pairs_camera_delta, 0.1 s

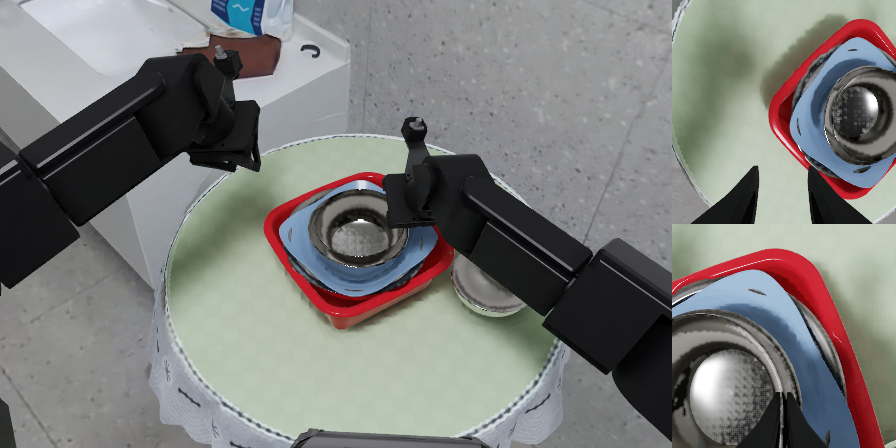R 91 -17 907, -27 21 94, 96 -7 29, 4. L -120 -79 828, 28 42 86, 95 0 -31, 31. Camera 769, 1 -68 -74

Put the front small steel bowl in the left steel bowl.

R: position x=-1 y=+0 z=-1 rotation rx=+0.0 ry=+0.1 rz=-0.5 grip=+13 | L: grip=+1
